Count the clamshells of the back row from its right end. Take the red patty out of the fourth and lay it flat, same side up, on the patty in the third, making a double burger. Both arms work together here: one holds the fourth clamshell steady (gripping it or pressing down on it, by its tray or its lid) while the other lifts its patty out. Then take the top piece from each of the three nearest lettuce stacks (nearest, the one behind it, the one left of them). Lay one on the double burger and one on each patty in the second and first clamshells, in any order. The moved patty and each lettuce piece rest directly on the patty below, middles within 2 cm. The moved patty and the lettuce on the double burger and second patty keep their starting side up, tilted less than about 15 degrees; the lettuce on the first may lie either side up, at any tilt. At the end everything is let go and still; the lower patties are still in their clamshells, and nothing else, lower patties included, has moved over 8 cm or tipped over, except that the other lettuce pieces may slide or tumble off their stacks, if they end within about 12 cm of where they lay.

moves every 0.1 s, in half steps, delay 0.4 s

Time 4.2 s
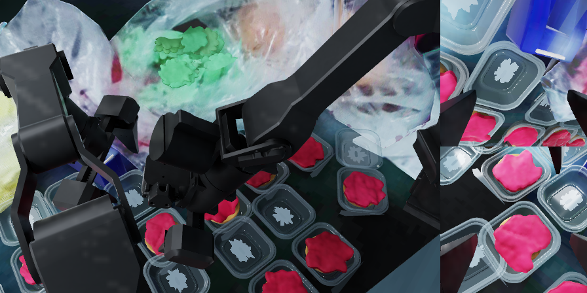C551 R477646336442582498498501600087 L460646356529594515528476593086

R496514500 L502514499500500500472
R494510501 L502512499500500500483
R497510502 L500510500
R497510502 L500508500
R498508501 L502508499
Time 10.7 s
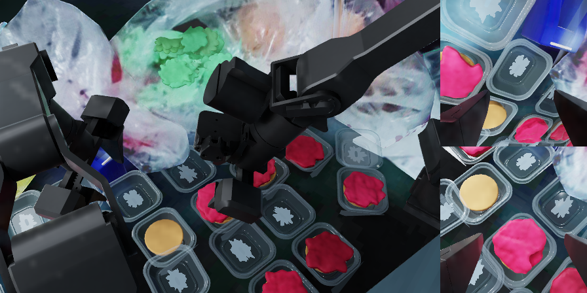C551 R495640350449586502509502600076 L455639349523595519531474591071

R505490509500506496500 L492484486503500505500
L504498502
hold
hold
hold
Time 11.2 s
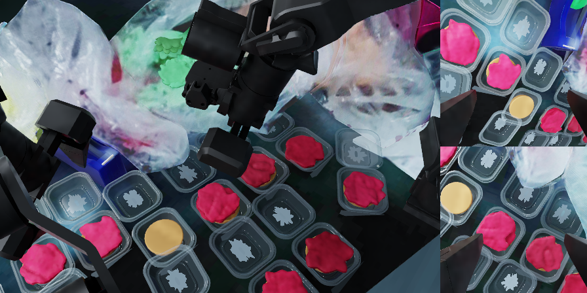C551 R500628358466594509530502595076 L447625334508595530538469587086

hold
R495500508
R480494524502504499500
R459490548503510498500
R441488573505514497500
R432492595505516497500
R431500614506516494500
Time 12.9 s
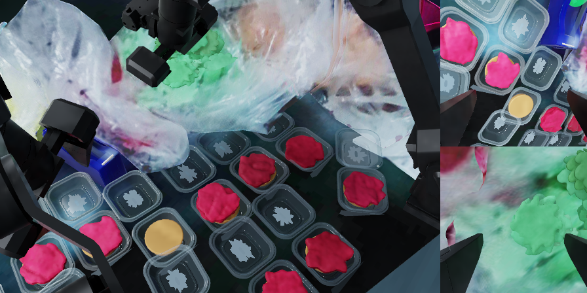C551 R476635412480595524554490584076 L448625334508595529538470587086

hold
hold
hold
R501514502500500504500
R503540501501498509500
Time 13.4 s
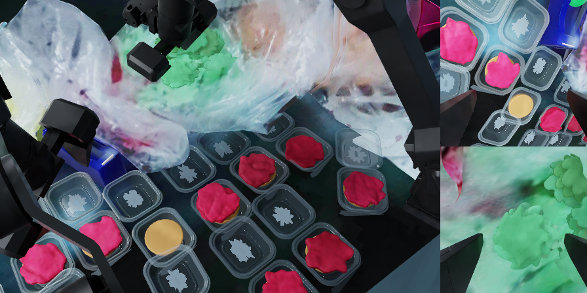C551 R476637416481595525555489583076 L448625334508595529538470587086

R504548500502498511500
R504528500
R500506500
hold
hold
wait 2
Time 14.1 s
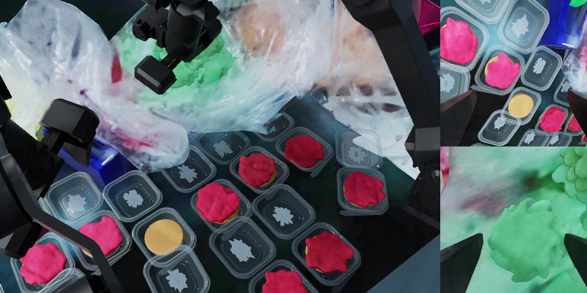C551 R477644416476594526555491583076 L448625334508595529538470587086

R500496500
R502496499
hold
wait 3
R500500500499500498476
R500500500500500500476
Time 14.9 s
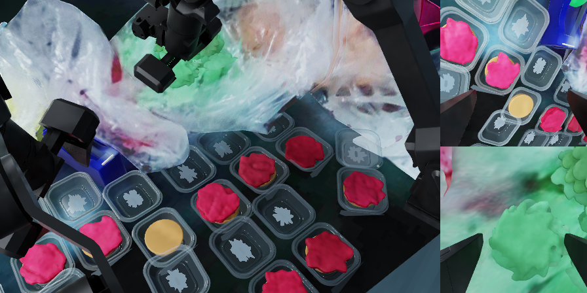C551 R477643416476594526555491583076 L448625334508595529538470587086

R500500500500500500489
hold
hold
hold
R500482500
R500464500
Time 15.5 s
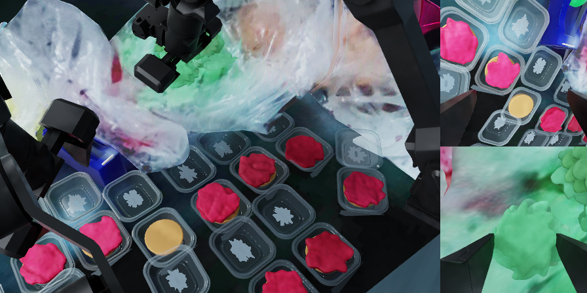C551 R477643416476594526555491583054 L448625334508595529538470587086

R527446491
R554438481
R579436473
R589434469
R556462480
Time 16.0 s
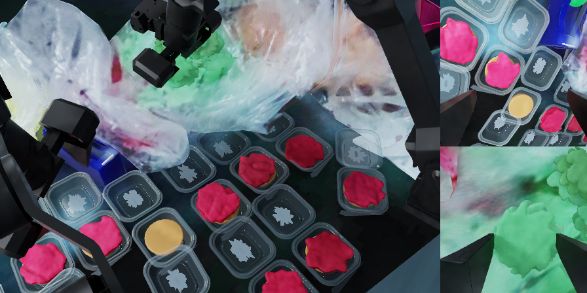C551 R477639416476594526555491583055 L448625334508595529538470587086

R517488494
hold
hold
hold
hold
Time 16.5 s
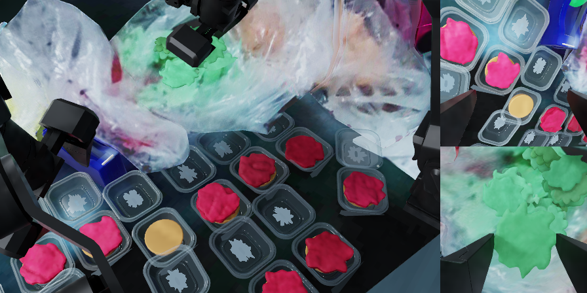C551 R493625411476594526555491583055 L448625334508595529538470587086

hold
R496508482497500499500
R480526433493496500500
R469550372487492498500
R475570323485488498500
R493578300484486493500
R517576300486486492500
R540568323488490491500
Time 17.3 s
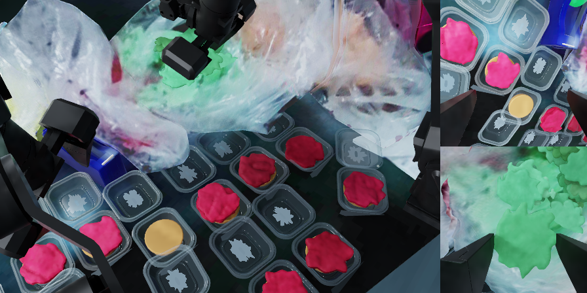C551 R490629402476594523553493584055 L448625334508595529538470587086

R547554366491492494500
R536532420495494496500
R514512468
R501500495
hold
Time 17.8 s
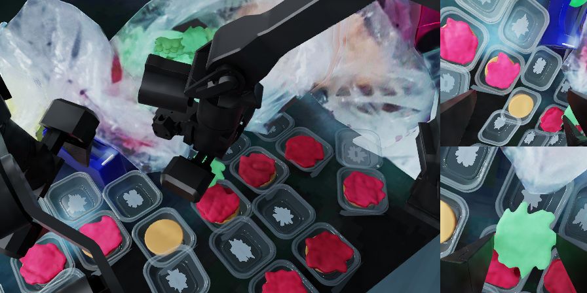C551 R493646356481598509544501590055 L448625334508595529538470587086

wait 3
R500506500
R502512499
R500510500500500500521
R500504500500500500521
R500502500500500500511
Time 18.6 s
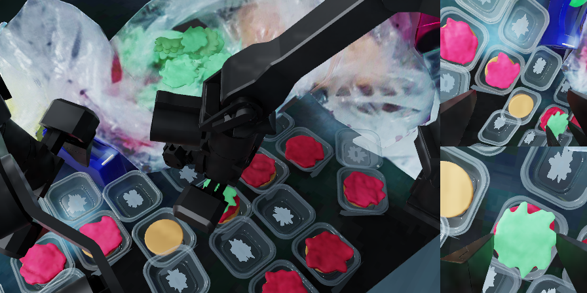C551 R496649349481598507542502591055 L448625334508595529538470587086

hold
hold
hold
hold
hold
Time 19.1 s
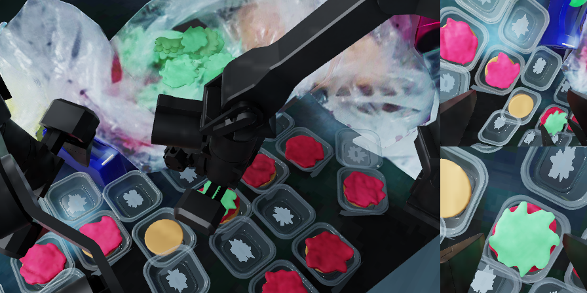C551 R496651349481598507542502591074 L448625334508595529538470587086

R500470500500500500506
R500440500500500500506
R501432513
R508442525
R508446533
R509446530
R504468518
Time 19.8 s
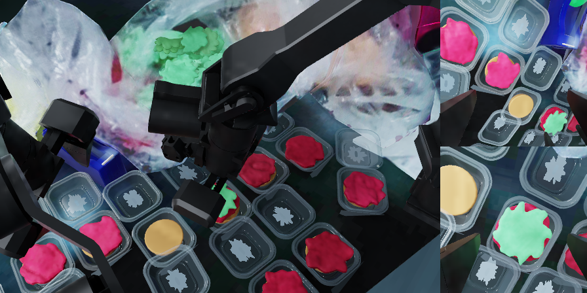C551 R497644349481598507542501591081 L448625334508595529538470587086

R501488506
hold
hold
hold
hold
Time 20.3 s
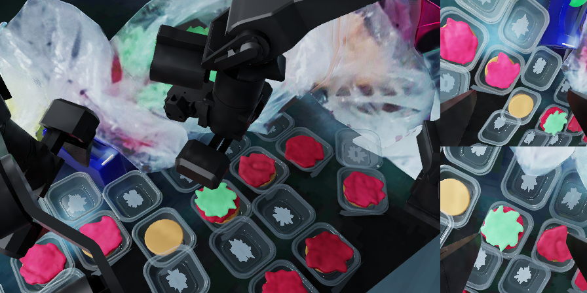C551 R498633355481598508542501591080 L448625334508595529538470587086

R494498513502502499500
R479498550504508500500
R465498601506512499500
R464502648510518497500
R476506683511520495500
R495514704513522494500
R519518704512520493500
R536520686509518492500
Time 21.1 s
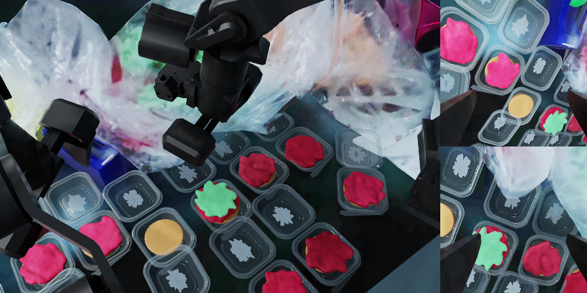C551 R493632369482598511548499588080 L448625334508595529538470587086

R543520647505514492500
R533516590504510495500
R515508536
R501502506
hold
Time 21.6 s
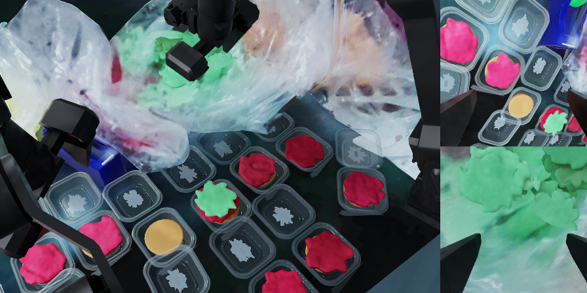C551 R496637416491597522562489577080 L448625334508595529538470587086

hold
hold
R500518500
R499548503499500498500
R503560501
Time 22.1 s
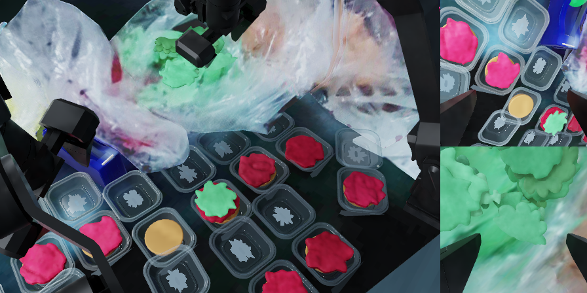C551 R499638424493597524564487575080 L448625334508595529538470587086

R503536501
R500510500
hold
hold
hold
hold
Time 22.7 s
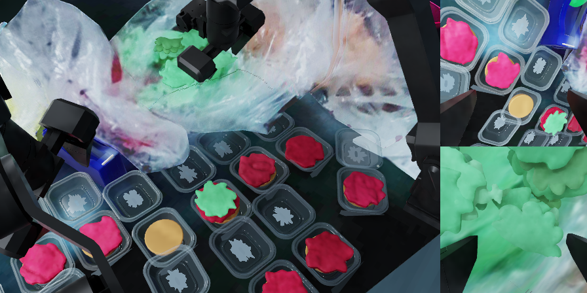C551 R499646424494597523564486575080 L448625334508595529538470587086

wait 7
R500498500499500498475
R502500499499500498475
R501498502500500500488
hold
hold
hold
R499478505
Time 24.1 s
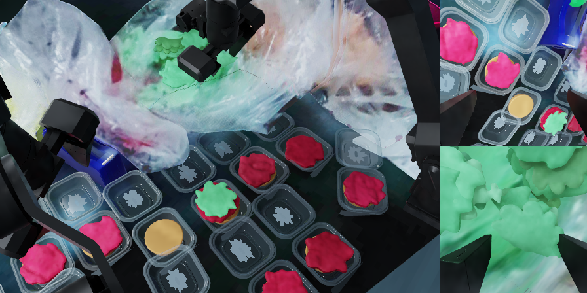C551 R499646424494597523564486575057 L448625334508595529538470587086

R496454512
R491436494
R489428470
R492426437
R497428415
R501460443
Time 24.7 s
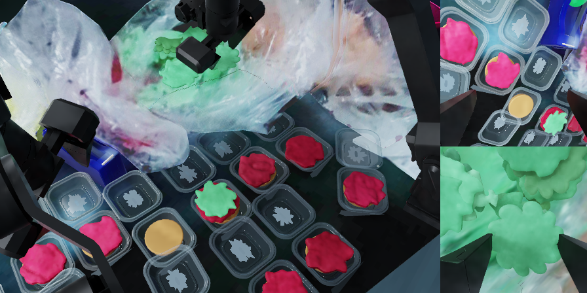C551 R499641425494597523564486575057 L448625334508595529538470587086

R500486481
hold
hold
hold
hold
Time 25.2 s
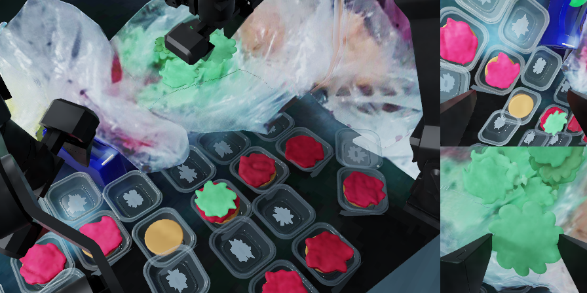C551 R497626412494597523564486575057 L448625334508595529538470587086

hold
R499504494
R497514476498498501500
R498526450495494503500
R503538428492490502500
R509546410490490503500
R519554397490490503500
R530558391489488505500
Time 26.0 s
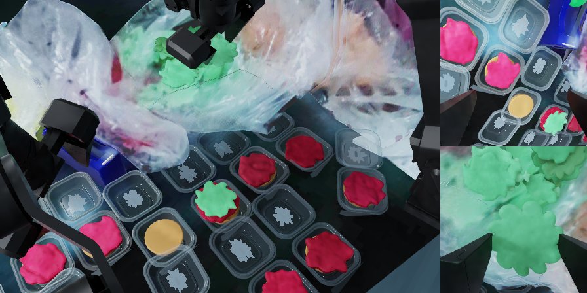C551 R498628409494597522563487576057 L448625334508595529538470587086

R538560390488488503500
R547558396489488502500
R552554408491490501500
R550546425491490501500
R541534445493494500500
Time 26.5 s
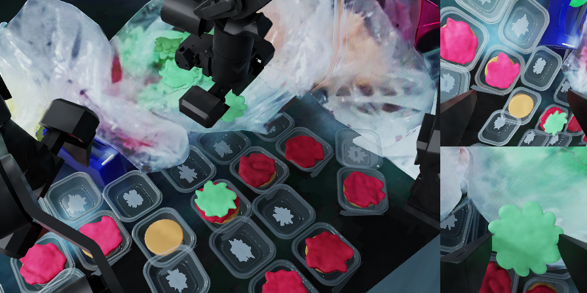C551 R502640385489599514556495583057 L448625334508595529538470587086

R524518467
R510506485
R502500496
hold
hold
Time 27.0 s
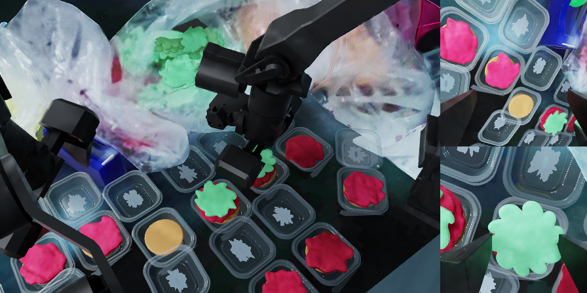C551 R513651366488599506549501587057 L448625334508595529538470587086

hold
R500506500
R500514500
R500510500498498501514
R500504500498498501514
R502502499500500500508
hold
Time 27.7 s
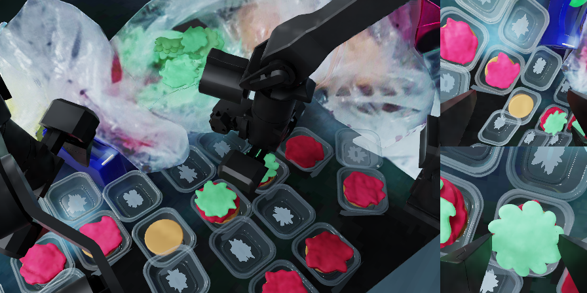C551 R514652365488599506549501587057 L448625334508595529538470587086

hold
hold
hold
hold
R500470500
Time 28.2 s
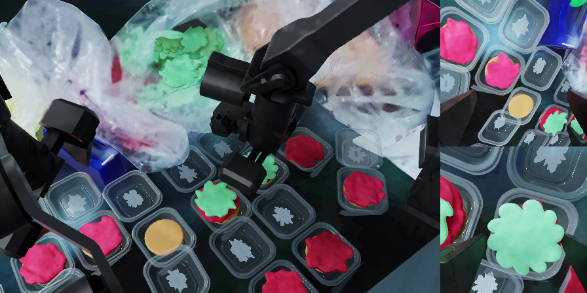C551 R514653365488599505549502587071 L448625334508595529538470587086

R500440500
R503432512
R508442525
R508448533
R509448530
R504468518
R501490506
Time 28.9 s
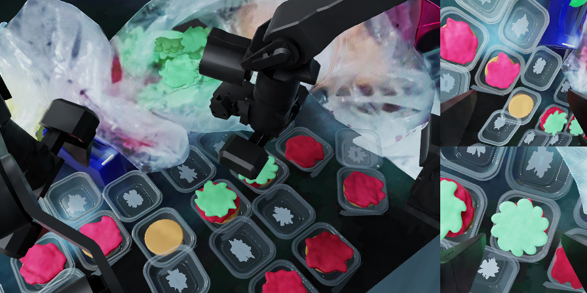C551 R514643367488599505549501587071 L448625334508595529538470587086

hold
hold
hold
hold
R492500507500504500500
